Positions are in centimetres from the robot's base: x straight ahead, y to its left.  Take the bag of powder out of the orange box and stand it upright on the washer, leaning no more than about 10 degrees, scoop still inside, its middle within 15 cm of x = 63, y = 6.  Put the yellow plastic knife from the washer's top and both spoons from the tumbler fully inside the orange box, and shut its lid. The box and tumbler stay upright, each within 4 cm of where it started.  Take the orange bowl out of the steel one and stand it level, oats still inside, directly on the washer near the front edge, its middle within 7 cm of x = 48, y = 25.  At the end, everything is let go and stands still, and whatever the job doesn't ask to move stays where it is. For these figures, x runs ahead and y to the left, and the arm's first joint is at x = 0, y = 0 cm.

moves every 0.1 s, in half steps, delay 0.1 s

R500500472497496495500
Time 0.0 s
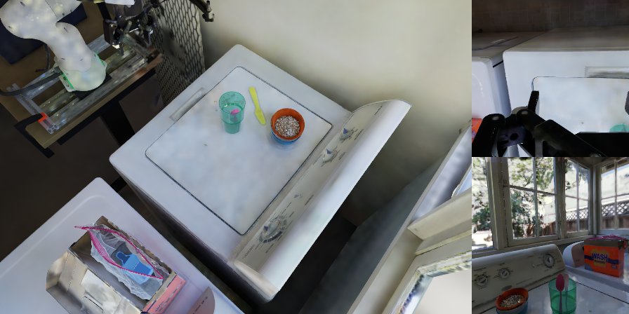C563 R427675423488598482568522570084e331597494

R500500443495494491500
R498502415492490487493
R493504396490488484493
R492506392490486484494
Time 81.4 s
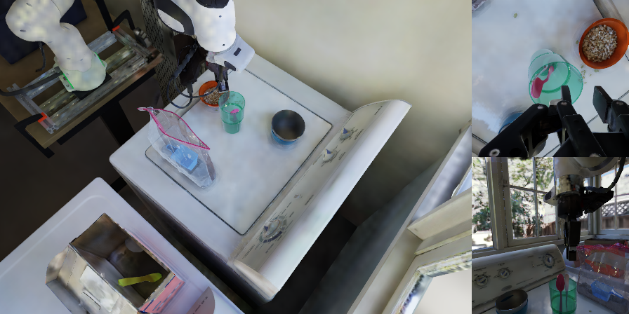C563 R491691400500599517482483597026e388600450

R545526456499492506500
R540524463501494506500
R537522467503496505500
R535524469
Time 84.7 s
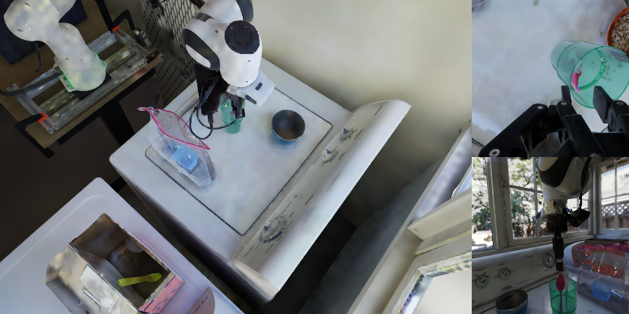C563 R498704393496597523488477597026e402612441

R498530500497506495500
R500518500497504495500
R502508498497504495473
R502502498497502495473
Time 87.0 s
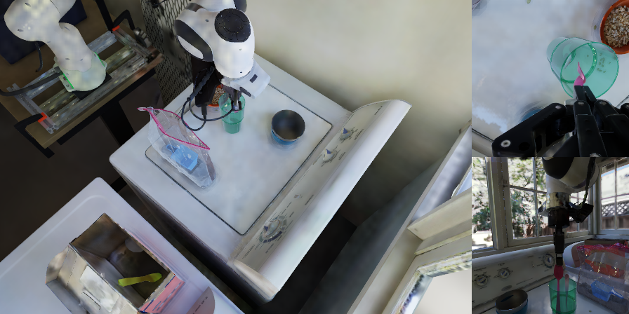C563 R498696395500598522491478597000e398608443

R499494492
R501496490
R503500490
R503504492
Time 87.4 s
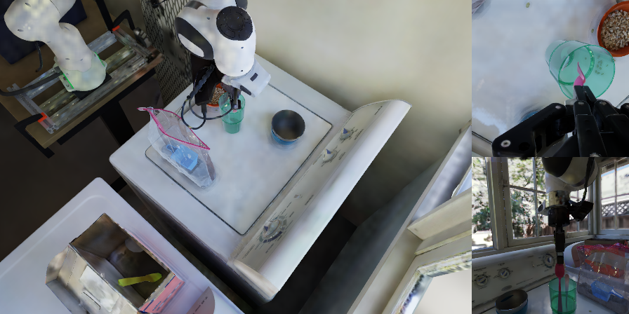C563 R498695394498598521490479597000e399609443

R503506494
R501504496
hold
hold
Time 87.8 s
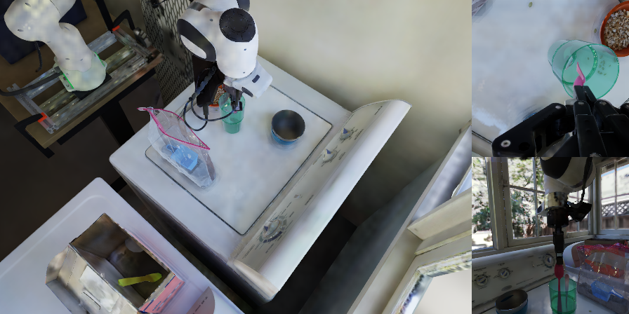C563 R498696394498598521491479597000e399609442

R498496500
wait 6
R497470506
R497440506
R497396508
R497364508
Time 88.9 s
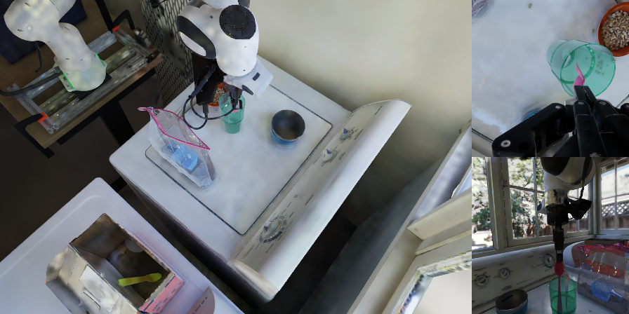C563 R498690394497598522490478597000e399609443

R497346508
R497342508
R486352488496498497500
R476364470493494495500
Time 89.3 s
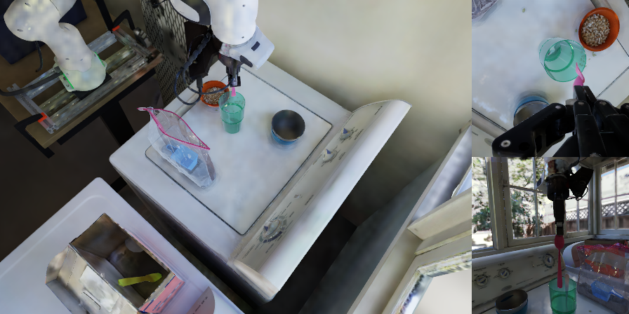C563 R495663394498598520490479597000e396607443

R460384442489490492500
R447398423485486490500
R435410409484482487500
R427418404484480487500
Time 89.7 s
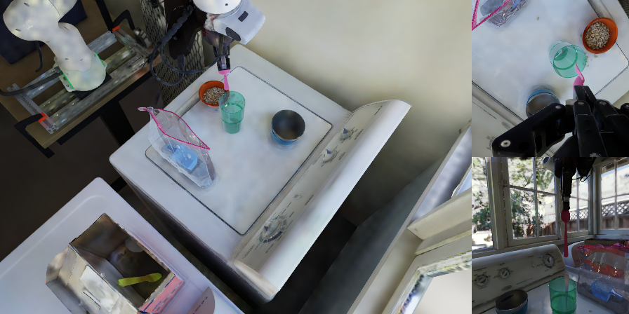C563 R488649384501599514486486598000e393605441

R430436413485480490500
R437454422487482492500
R442466429489482492500
R463482452491486495500
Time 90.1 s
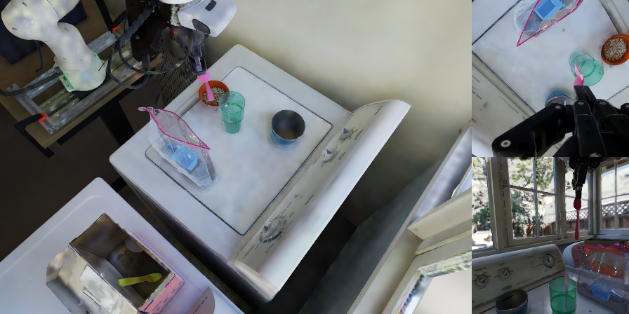C563 R477639371505600507480494598000e388603440

R463490450491486495500
R460496443491486495500
R453498432489486492500
R464502444491488493500
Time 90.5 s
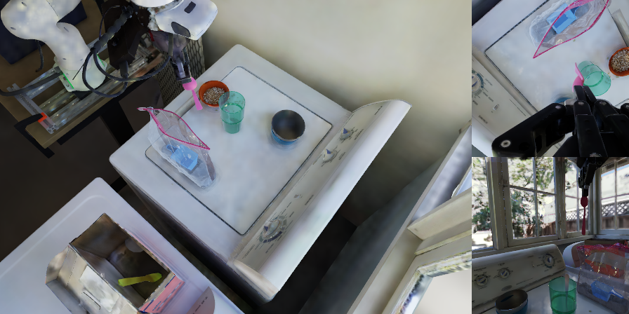C563 R470637361506600504476498597000e385602439

R460508443491488493500
R458512441491488491500
R451516434489486490500
R461514450491488493500
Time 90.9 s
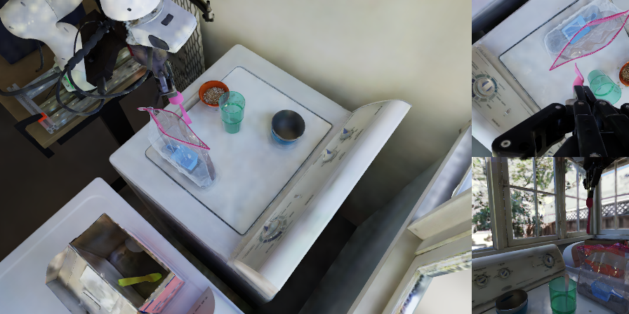C563 R463637351509600500473502596000e382601438

R457514449491488493500
R457514447491488493500
R451516436489486490500
R461514450491488493500
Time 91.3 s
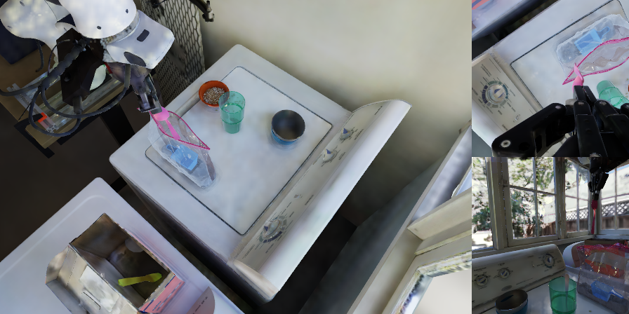C563 R455638342510599497470506595000e379601437

R459514447491488491500
R460512445491488491500
R455512437490486488500
R467510453492488489500
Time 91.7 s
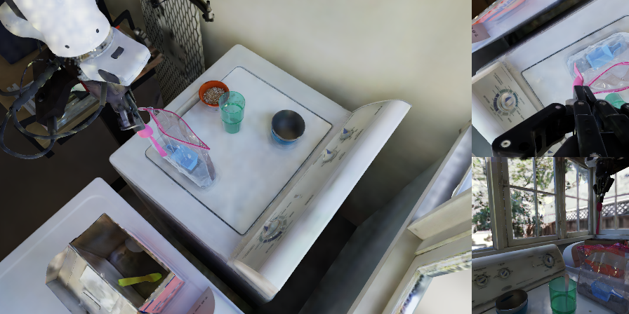C563 R447640333511599493467510594000e377601435

R467508451492488489500
R467508449492488487500
R460506440492486487500
R473508451494488487500
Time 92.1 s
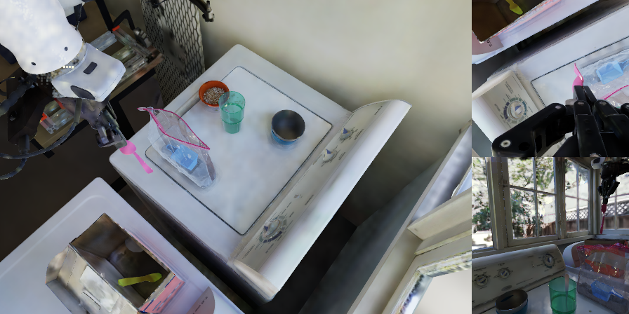C563 R440640326513599490464514592000e375601434

R471508447492488487500
R473508439492486485500
R466510428490486484500
R477510440492488487500
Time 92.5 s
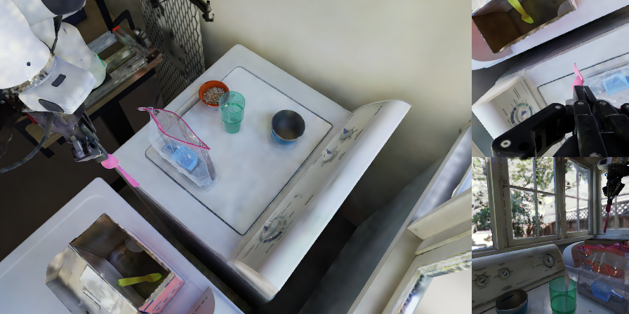C563 R433640318516598487461518590000e373601432

R475508434490488486500
R476504430490486486500
R470502419488486486500
R480500432490488488500
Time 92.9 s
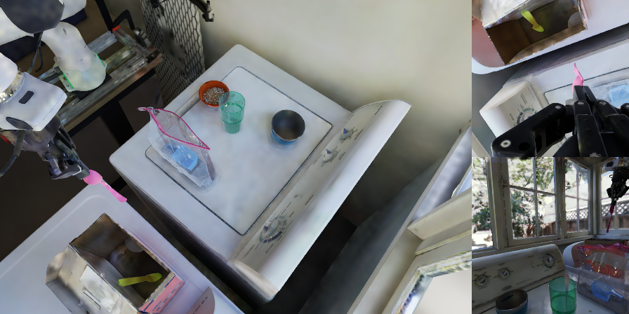C563 R424640309520597484458523588000e371602429

R481512426490488488500
R483524423490486488500
R478532414489486490500
R489556426493488493500
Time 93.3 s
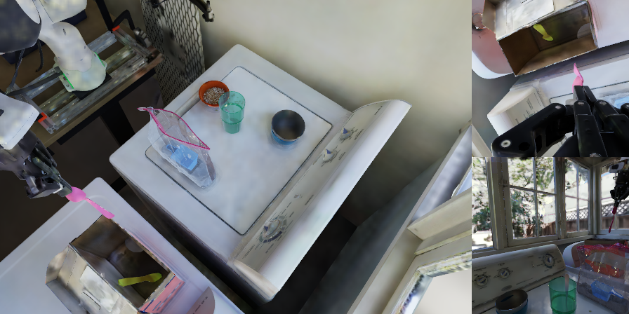C563 R419643302522596483455526586000e371604425

R503576438494492497500
R519590452498492498500
R527568466498494498500
R528572474498494498500
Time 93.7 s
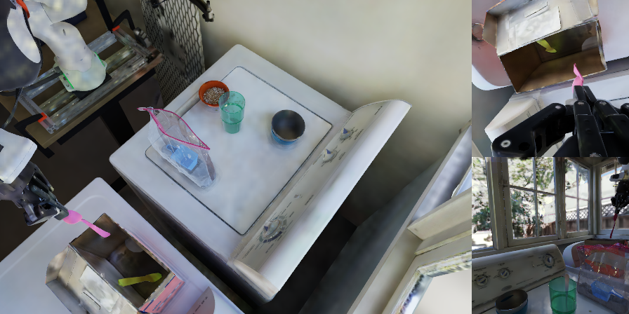C563 R417655295520597484453524585000e372608420

R529574480500494500500
R531586482500494500500
R526572486
R524578485500494502500
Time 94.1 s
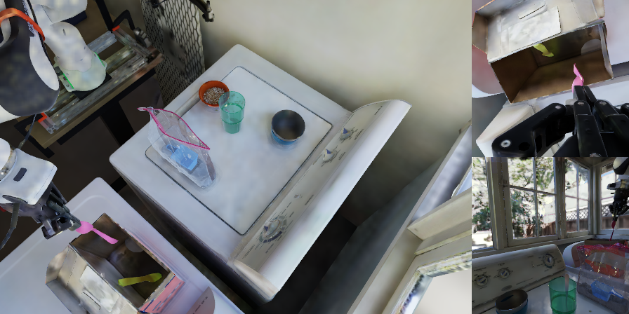C563 R419666293519597487453521586000e374611417

R522582487499494504500
R522592485501496504500
R520576487499496504500
R518580487499496504500
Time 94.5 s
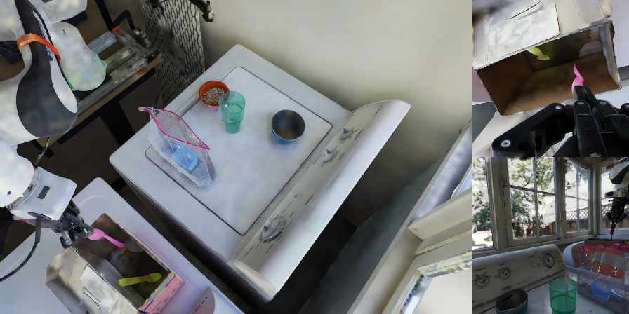C563 R421676292517598489452517586000e375614414

R518584487499496506500
R518580489499496506500
R518582489499496506500
R518578489
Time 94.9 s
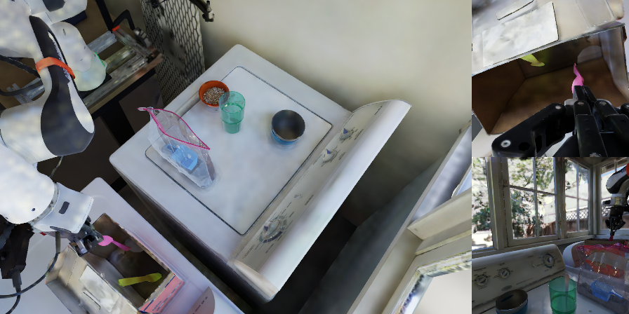C563 R422688291513599492450513586000e378618411

R516570488497498504500
R514554490
R511544492
R511536492496500501500
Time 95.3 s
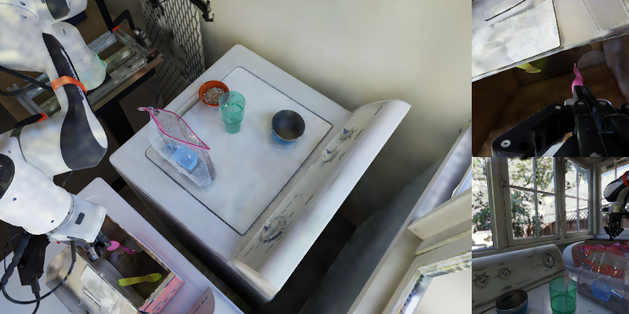C563 R423695291512599493450512586000e379621409

R511534494
R513532494
R513532496498500502500
R513530496
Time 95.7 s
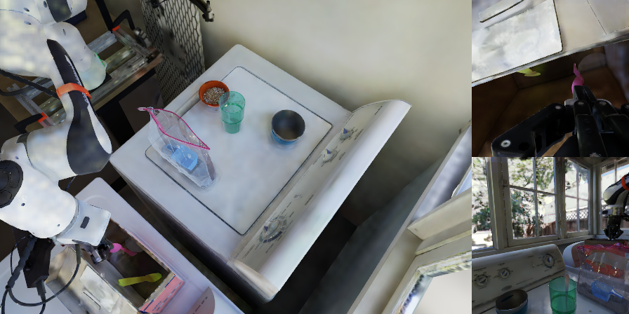C563 R423699290511599494449511586000e379622409

R511530496
R511524494
R511520492
R511516494496500499524
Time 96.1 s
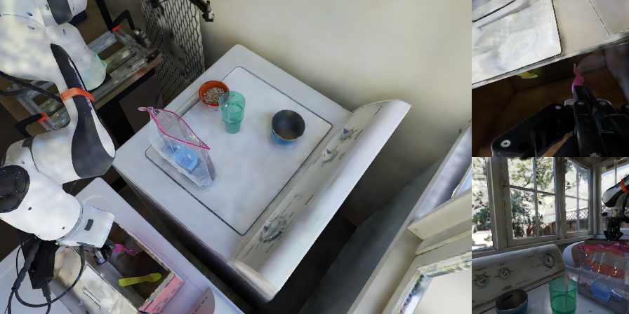C563 R423702290510599494449510586001e380623408

R511512494496500499524
R511510494496500499521
R511510494496500499511
R511510494
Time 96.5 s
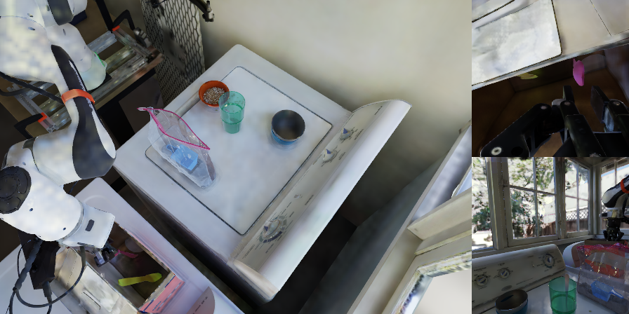C563 R423702290510599494449510585024e380623408

R511510494
R507508497
R502504498
hold
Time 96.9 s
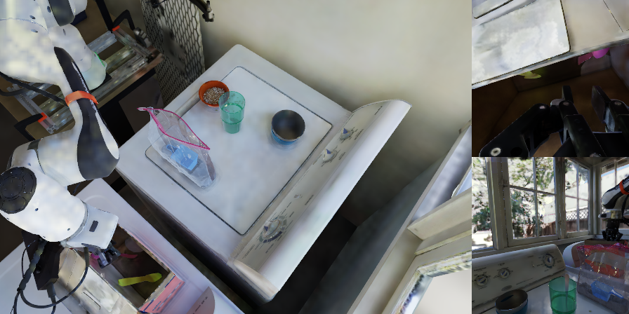C563 R424703289510599493449512585023e380624408

hold
hold
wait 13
R495470505
R491442507
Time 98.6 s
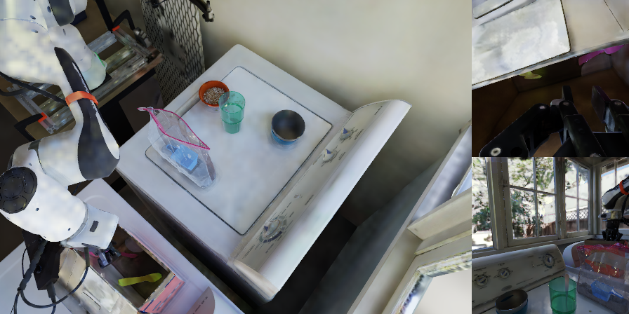C563 R424703289510599492449512585023e380623408

R486402514
R482374524
R503378551504506501500
R523394574508512501500
